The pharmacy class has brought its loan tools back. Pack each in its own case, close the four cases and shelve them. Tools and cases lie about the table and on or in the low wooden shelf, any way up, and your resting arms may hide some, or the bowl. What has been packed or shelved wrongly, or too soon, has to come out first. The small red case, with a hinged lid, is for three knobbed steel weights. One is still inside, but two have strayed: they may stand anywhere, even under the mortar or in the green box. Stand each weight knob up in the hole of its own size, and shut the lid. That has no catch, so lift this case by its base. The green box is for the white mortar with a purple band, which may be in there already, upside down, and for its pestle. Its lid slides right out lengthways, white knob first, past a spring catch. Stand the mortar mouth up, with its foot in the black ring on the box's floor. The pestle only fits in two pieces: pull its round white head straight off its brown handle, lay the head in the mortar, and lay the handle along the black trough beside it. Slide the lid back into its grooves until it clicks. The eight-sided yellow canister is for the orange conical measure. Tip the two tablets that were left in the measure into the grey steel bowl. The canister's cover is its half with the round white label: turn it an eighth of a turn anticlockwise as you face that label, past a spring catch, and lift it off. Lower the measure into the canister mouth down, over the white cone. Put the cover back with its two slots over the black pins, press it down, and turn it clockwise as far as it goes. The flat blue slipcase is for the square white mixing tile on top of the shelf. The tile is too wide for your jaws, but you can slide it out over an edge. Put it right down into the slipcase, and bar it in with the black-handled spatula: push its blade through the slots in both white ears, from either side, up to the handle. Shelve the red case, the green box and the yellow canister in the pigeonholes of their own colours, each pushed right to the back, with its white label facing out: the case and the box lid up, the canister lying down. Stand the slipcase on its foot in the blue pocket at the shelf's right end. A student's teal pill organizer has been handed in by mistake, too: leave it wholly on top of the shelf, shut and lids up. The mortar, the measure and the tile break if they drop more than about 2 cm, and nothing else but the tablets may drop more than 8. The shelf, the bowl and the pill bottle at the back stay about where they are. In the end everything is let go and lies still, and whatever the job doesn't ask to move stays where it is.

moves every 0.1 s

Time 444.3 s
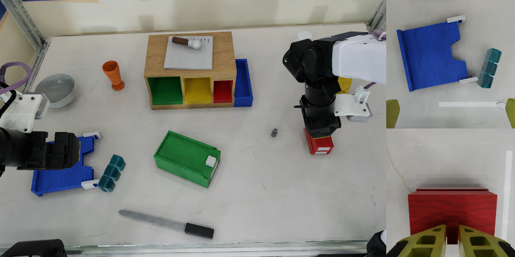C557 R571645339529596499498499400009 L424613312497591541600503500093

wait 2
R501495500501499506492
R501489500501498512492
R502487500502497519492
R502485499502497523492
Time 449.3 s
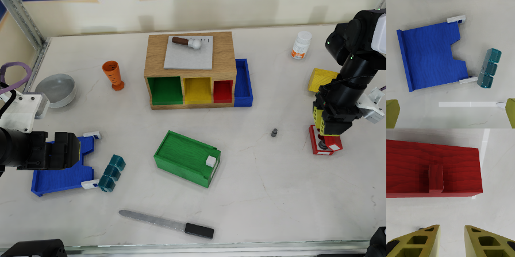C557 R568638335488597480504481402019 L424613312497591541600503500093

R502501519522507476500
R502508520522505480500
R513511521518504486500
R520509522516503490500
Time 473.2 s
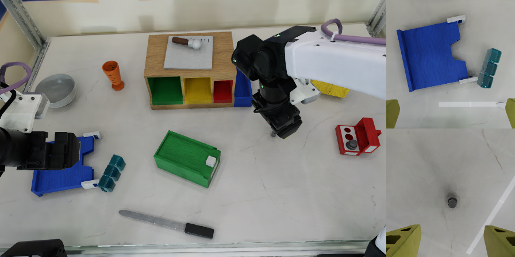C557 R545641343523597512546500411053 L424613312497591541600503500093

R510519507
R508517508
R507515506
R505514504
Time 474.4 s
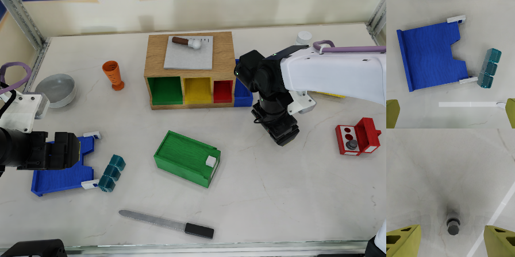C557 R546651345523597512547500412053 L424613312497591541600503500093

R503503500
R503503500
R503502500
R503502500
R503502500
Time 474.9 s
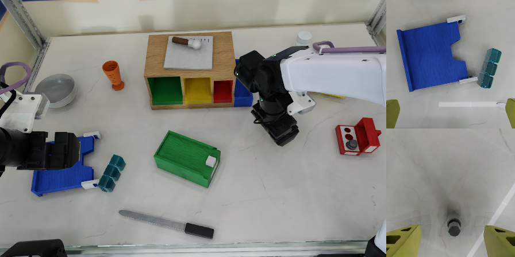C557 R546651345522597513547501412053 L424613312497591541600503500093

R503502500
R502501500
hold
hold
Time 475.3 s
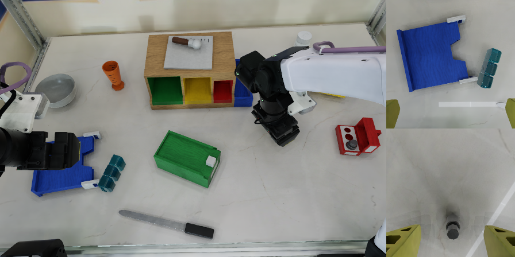C557 R547651345523597512547500412053 L424613312497591541600503500093

hold
R501500500500501500460
R501500500500501500460
R500500500500501500465
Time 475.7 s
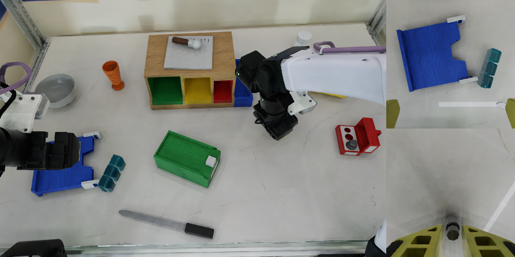C557 R547651345523597512547500412012 L424613312497591541600503500093

R500500499500500500486
R500500499499500500491
R500501499499500500492
R500501499499500500492
R502483500500501500492
R505465501
R520466500500504500492
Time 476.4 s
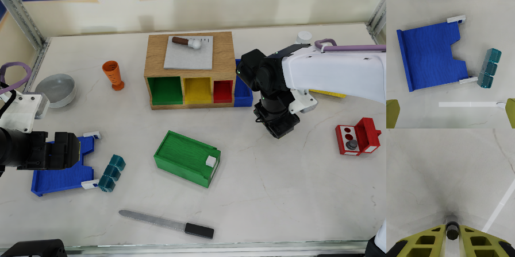C557 R548649345523597511546499411010 L424613312497591541600503500093

R533470500500506501492
R542478496500508500492
R544480493499508500492
R543481491499507500492
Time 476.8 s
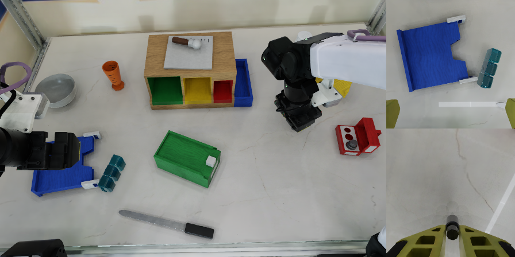C557 R559646346524597509538499407010 L424613312497591541600503500093

R542479492500506500492
R543476492500507500492
R542475493500507500492
R542475493500507500492
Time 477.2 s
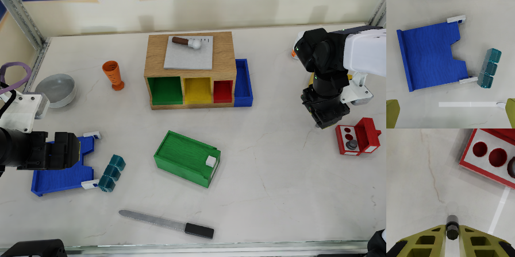C557 R575643346525597505526499403010 L424613312497591541600503500093

R542476493500507500492
R539475493501506500492
R534475495501506501492
R521477496502503501492
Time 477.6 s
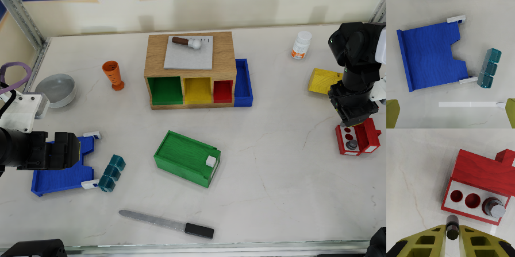C557 R589641344526597501516497401010 L424613312497591541600503500093

R515484498503502501492
R510488501504501501492
R509490502504501501492
R506494502505501501492
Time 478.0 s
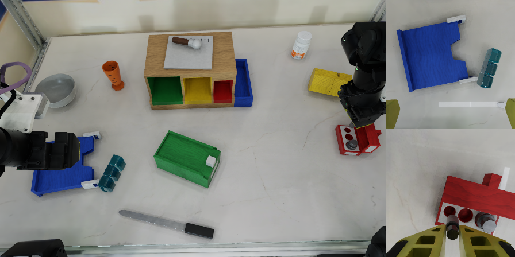C557 R593641344526597500514496401010 L424613312497591541600503500093

R501497503505500501492
R498499504505500501492
R498496506505500501492
R498497506505500501492
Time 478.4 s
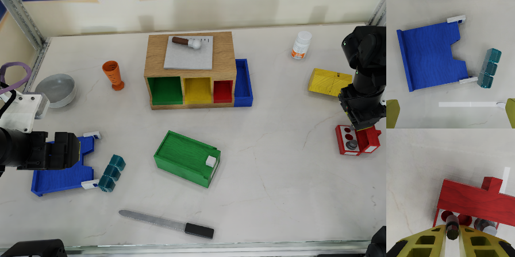C557 R594643343526597500513496401010 L424613312497591541600503500093

R498499504504500501492
R498502503504500501492
R498500504504500501492
R498498505504500501492
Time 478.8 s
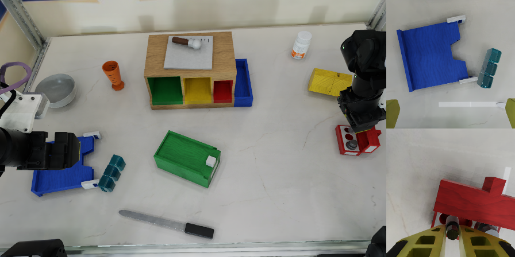C557 R594645343526597500513496401010 L424613312497591541600503500093

R498495506504500501492
R498495505503500501492
R498495504
R498495504
R498495504
R498495503
R498495503
R498495503
R498495503
R498495503
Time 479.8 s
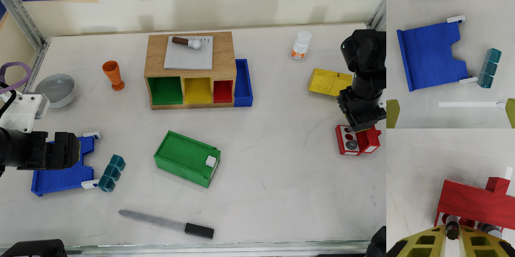C557 R594645343526597501513497401009 L424613312497591541600503500093

R498495503
R499496502
R499497502
R499498502
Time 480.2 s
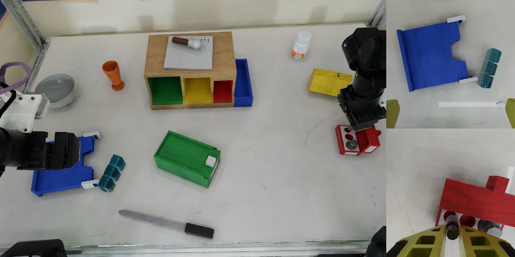C557 R593644344525597502513499401009 L424613312497591541600503500093

hold
hold
hold
hold
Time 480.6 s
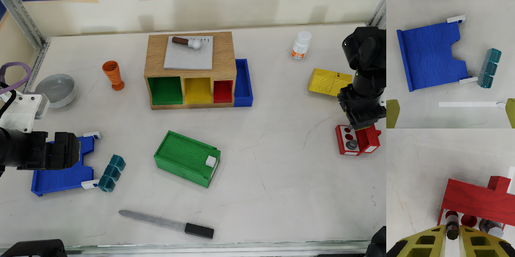C557 R593644344525597503513500401009 L424613312497591541600503500093

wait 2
R500503501
R500505502
R500505502
R500505501
R500505501
R500505500
R500505500
R500505500
R500505500
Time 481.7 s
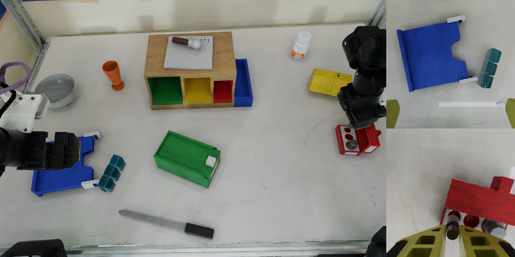C557 R593644345525597504513501401009 L424613312497591541600503500093

R500504499
R500504499
R500504499
R500504499
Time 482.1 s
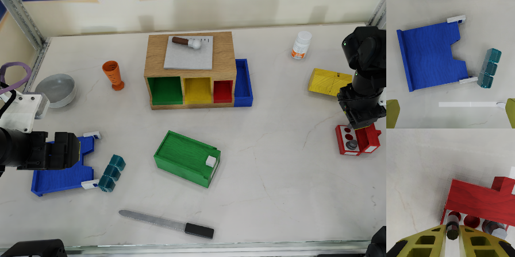C557 R593644345525597503513500401009 L424613312497591541600503500093

R500503499
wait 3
R500502499
R500504497
R500504497
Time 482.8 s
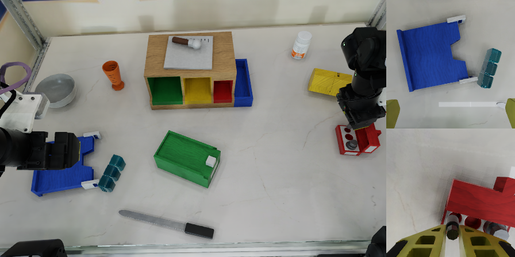C557 R593645345525597504513500401009 L424613312497591541600503500093

R500504496
R500504495
R500504494
R500503495
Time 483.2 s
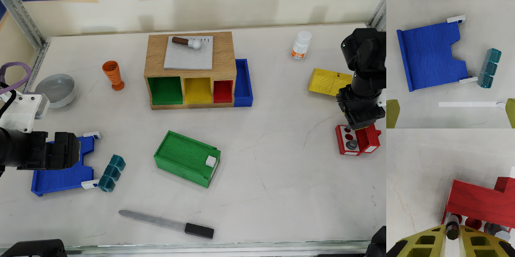C557 R593645345525597503513500401009 L424613312497591541600503500093

R500502496
hold
hold
hold
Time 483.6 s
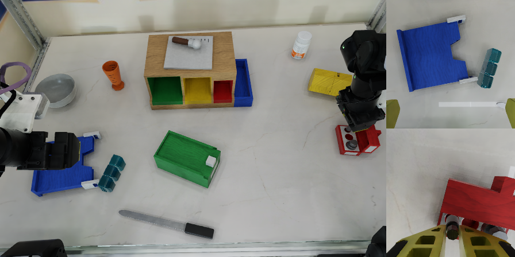C557 R593646344525597503513499401009 L424613312497591541600503500093

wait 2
R500501500
R500503500
R500505501
R500506501
R500508501
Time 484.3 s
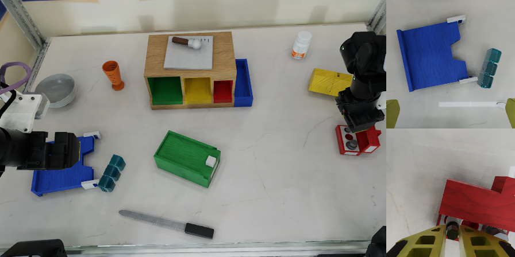C557 R593647344525597503513500401009 L424613312497591541600503500093

R500510501
R500509501
R500508500
R500505500
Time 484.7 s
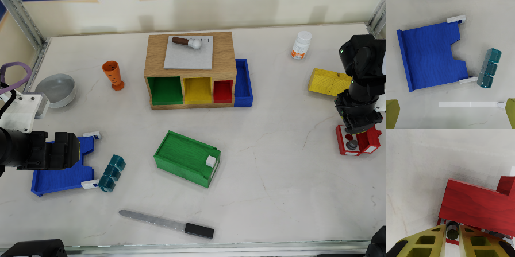C557 R593648344525597503513500401009 L424613312497591541600503500093

R500504500
R500503500
R500503500
R500503500
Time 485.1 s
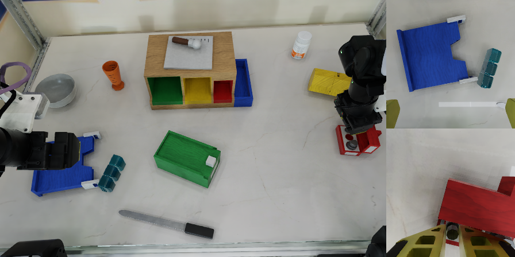C557 R593649344525597503513500401009 L424613312497591541600503500093

R500502500
hold
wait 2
R500500500500500500514 L512501504499497493500
L525503509498495486500
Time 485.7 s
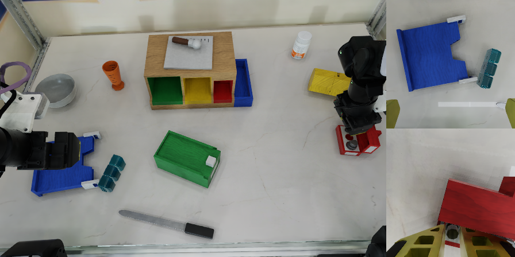C557 R593649344525597503513499401011 L424613312497591541600503501093

R497485500 L529506511495490482500
R494471501501500500491 L529507513493486480500
R494469501501500500491 L520503512496486484500
R489462498502498500494 L520501513495485485500
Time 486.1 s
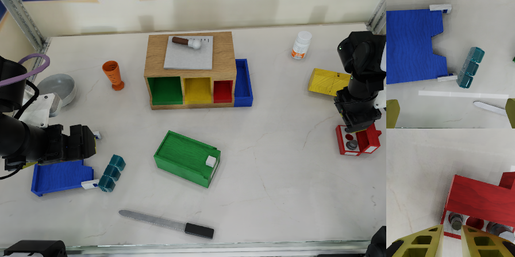C557 R593647345525597503512500401014 L430617313506595531599490511093

R486457492501497500500 L522500514495484485500
R474462486500492500500 L526502515493484484500
R465470483500489500500 L526503514493485485500
R462481480499487499500 L525500513494486486500
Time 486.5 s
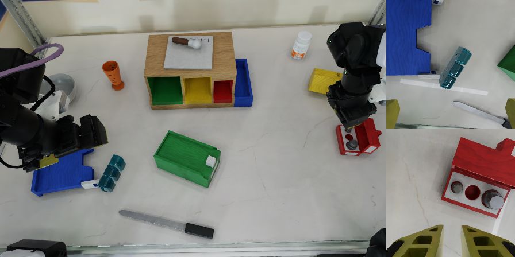C557 R583639344524597506522501402013 L437620316514596524594480528093

R462484477498487499527 L524499514494487487500
R464484475498488499527 L524500513493487487500
R463481475499488499515 L524501513493488487500
R476483480500492499500 L519499509495491490500
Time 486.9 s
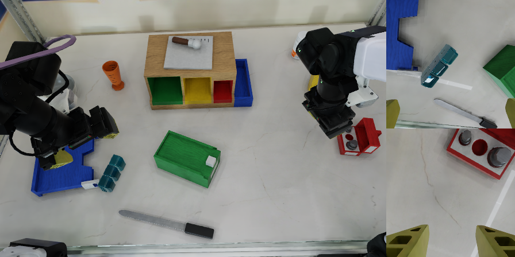C557 R570637339523597510536500407039 L442621319520596518588474541093

R477483480499492499500 L520499509495491490500
R475484479499491499500 L521499510494490490500
R467482476499489499500 L524501511492489489500
R475482481500491499500 L519501509493492491500
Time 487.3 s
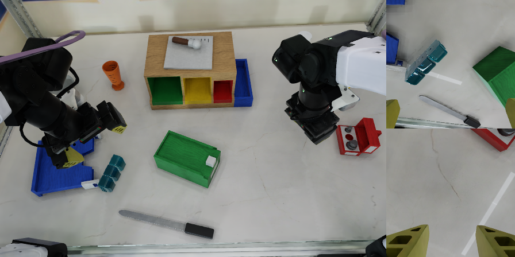C557 R559636335522597511547499412039 L446623321525596513582472550093

R477480483500492499500 L519500508493491491500
R474479484500491499500 L521500508492491491500
R466476483501489500500 L524501509490490491500
R474478487501491500500 L519501507492492492500
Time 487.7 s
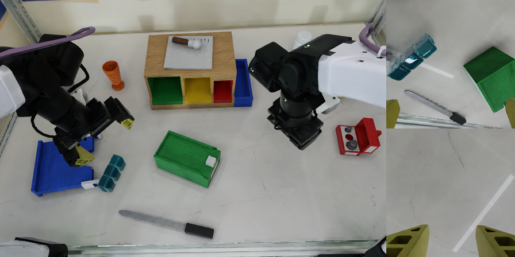C557 R548634331521597514557499418039 L451624323529595508576472559093

R476480486501492499500 L519501506491491493500
R474481485500491499500 L520501506490490492500
R466480483500488499500 L523502507488490492500
R475484487499491498500 L519502504491492493500
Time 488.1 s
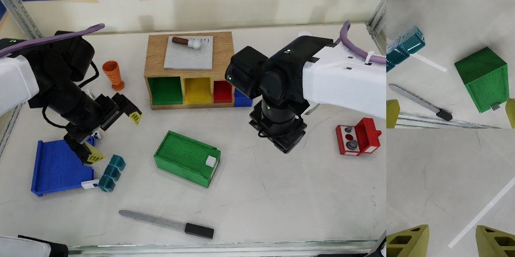C557 R539630328518597517565502424039 L454625325533594504570473567093

R477487487499491497500 L519502504490491494500
R475487485498490497500 L520502504489490493500
R467484482499488497500 L523503506487489493500
R476486486499491498500 L518503503489492494500
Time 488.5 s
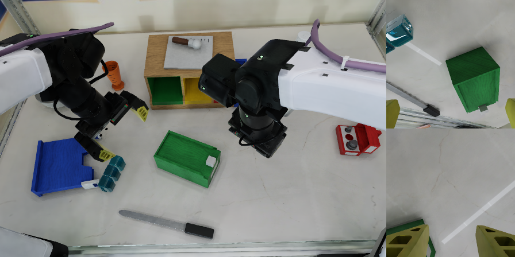C557 R527628324515597520574502433039 L459627328537593498562477575093

R478486487499491497500 L519502502488492495500
R477487486498490496500 L520502502487491494500
R468485484499487497500 L522503503485490494500
R477487485499490497500 L517503498486492495500
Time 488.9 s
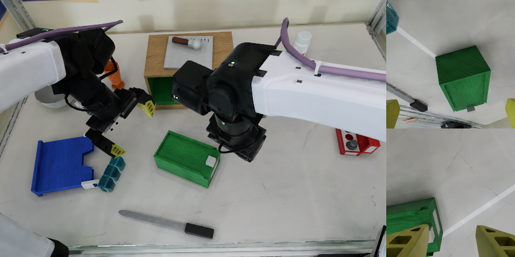C557 R516626321513597521581502442039 L463628331540591494555481581093

R479487486499490497500 L518503497485491496500
R480486487499490496500 L519503497484490496500
R475486487499489497500 L521504497482490496500
R483489487499490496500 L516504493484492497500
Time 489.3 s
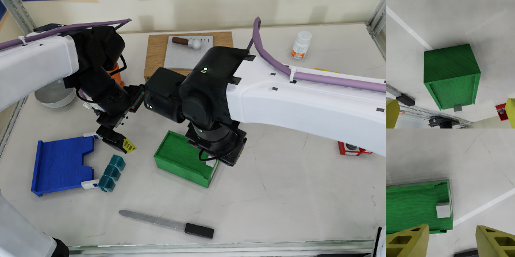C557 R506624318510597523586503449039 L468629333543590490548486587093

R489492490499491496500 L515505491484493497500
R492495493499492496500 L516506491485494497500
R490495493499492497500 L517507492485494497500
R492495494500493497500 L514506491487496498500
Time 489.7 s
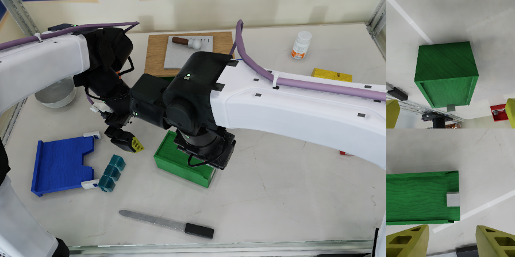C557 R502624316510597523588502453039 L471631334545588486543493590093

R497497496500495497500 L512506490490497498500
R501499498500496497500 L511506491492498498500
R502502500500496498500 L511508491492499498500
R502501500500496498500 L509509491493499498500
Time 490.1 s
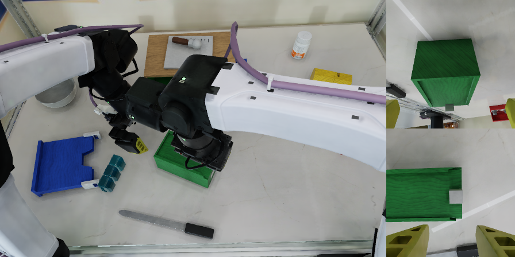C557 R501625316510597523589502455039 L473632333545588484542495591093

R503504500500497498500 L508511491493500499500
R503506501500497498500 L508512489493500499500
R503507502500497498500 L509514487493500499500
R502504502 L507513487492500499500
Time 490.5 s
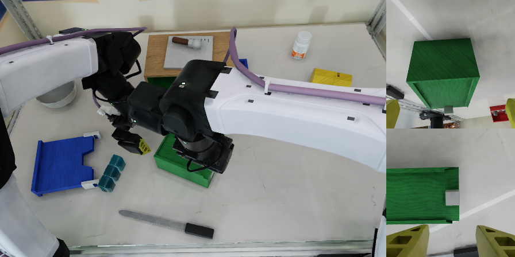C557 R502626315511597522589500455039 L474633333546588485542494591093

R501501502 L505511489493499499500
R501500502 L504508490493499499500
R501500502 L504508490493499499500
R501500502 L504508489493499499500
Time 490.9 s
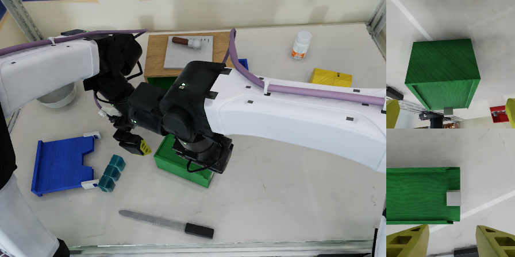C557 R502627315511597523590500456039 L474634333546588484542494591093

L504507489493499499500
L503507490493500499500
L502504493495500499500
L501501495497500500500
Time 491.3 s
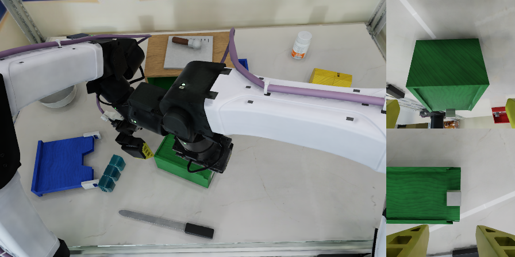C557 R502627315511597523591500458039 L475636332547586481541498591093

L500499495
L499499496
L499499496
L498499497
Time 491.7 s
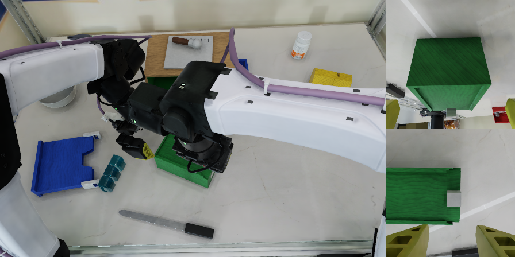C557 R502627316511597523591500458039 L476636331547586480541498591093

L498499498
L499499498
hold
hold
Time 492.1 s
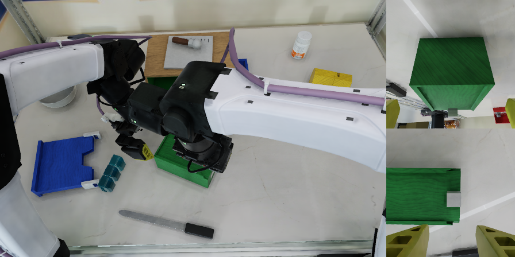C557 R502627316511597523591500458039 L475636331546586479541500591093

hold
hold
R503507506500502501500 L504507500
R507514513501503502500 L509515499501499500500
R506512512501503502500 L509514500
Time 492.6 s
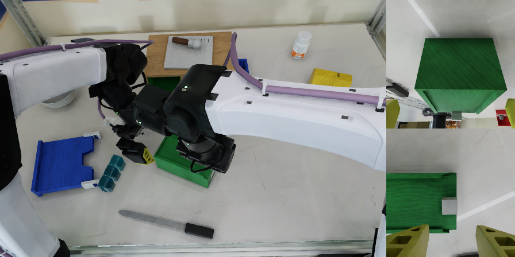C557 R504631317513597522590498456039 L476638328546586477541502591093

R501511511502501503500 L511516505503499499500
R495509508502499504500 L511518506504499499500
R496509505502499503500 L511518505504500499500
R496508505501499503500 L510516507503500499500
